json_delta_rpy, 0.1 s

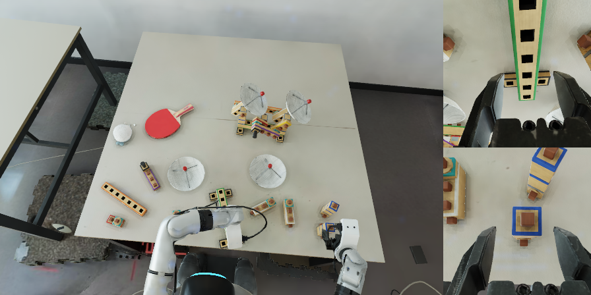R 254 -406 110, 70 2 -71, 1 -100 -2, 57. L 293 -31 86, 24 9 -97, -28 96 2, 50. Camera 65 -12 1050, 47 2 -88, 6 -100 1

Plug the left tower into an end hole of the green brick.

{"right": {"position": {"x": 2.4, "y": -0.6, "z": -3.8}, "grip": 0.69}, "left": {"grip": 0.61}}
